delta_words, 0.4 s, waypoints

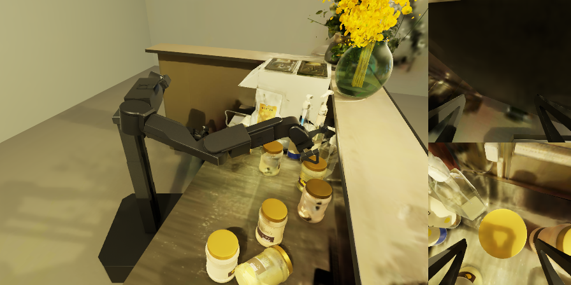R 410 587 774, 63 77 -3, -5 1 -100, 99. L -23 898 1310, 85 52 8, 1 14 -99, 99. Base. Camera 779, 0 56 83, 100 0 0

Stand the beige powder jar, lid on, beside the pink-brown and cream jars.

R left 136 up 15 away 55 ccw 6 tipright 1 open 1 L right 0 tipaway 0 B500500500
